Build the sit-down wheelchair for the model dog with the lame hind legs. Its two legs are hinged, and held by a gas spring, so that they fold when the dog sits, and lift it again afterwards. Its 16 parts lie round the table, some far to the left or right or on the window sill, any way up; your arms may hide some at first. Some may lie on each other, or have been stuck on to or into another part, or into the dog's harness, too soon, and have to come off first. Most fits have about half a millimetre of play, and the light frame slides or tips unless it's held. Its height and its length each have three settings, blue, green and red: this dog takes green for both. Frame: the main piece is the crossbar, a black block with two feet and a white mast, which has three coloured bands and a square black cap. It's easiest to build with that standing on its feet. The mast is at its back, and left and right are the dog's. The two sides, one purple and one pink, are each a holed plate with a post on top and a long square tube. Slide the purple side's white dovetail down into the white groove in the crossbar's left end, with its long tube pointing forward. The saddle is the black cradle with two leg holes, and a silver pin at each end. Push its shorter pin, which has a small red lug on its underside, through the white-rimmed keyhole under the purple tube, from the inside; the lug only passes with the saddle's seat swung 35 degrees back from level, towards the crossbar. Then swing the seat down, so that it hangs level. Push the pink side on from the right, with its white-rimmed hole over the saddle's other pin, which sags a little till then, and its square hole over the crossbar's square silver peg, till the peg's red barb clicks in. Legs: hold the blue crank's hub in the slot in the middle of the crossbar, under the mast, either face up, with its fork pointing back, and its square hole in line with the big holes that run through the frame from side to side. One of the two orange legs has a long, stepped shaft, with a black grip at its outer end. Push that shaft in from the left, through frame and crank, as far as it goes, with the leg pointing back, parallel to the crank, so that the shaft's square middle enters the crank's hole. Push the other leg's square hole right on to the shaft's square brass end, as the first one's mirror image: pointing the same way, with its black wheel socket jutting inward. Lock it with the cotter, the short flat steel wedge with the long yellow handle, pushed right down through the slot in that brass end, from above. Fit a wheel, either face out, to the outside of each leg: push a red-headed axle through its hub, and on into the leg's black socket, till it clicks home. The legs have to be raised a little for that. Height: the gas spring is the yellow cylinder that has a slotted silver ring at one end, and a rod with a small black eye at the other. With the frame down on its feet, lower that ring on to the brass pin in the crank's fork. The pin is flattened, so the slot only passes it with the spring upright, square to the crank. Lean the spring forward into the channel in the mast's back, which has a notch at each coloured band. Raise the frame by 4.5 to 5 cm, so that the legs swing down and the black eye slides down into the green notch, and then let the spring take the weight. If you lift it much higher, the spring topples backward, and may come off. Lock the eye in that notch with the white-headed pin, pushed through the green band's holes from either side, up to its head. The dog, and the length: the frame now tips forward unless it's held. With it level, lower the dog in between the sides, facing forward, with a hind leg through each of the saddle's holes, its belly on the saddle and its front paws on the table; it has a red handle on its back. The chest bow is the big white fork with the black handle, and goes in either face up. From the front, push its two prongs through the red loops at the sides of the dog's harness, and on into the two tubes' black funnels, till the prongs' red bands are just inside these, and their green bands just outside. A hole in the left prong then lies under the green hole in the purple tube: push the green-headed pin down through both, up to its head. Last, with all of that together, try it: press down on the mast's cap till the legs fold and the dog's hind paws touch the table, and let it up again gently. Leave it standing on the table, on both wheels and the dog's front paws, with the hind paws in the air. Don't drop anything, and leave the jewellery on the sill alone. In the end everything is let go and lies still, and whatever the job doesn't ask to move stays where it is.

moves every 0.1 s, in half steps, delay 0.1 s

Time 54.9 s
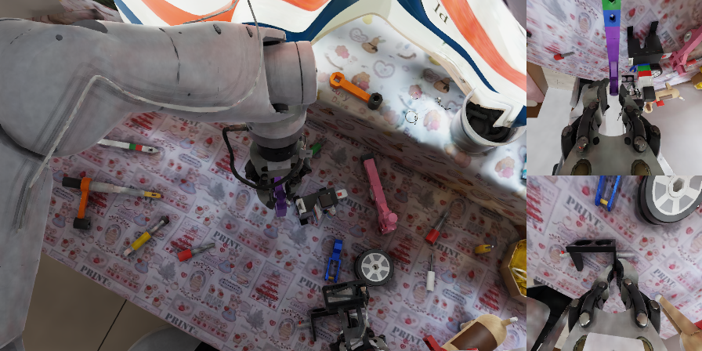C576 R538754241494593537599500517003e581627230 L509722291505591459599500514016e455607292

L514502496502488499490
L514504496502488499490e508492494
L512502497502488499490e512490493
L510504502503490501490
L510502498502490499490
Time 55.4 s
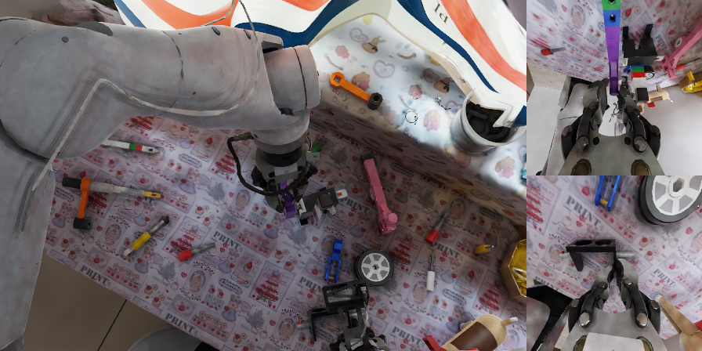C576 R538754241494593537599500517003e581627230 L512722290510591461597500525016e456607292

L508502499502492499490
L504500498
Le507494497
Le507494497
hold
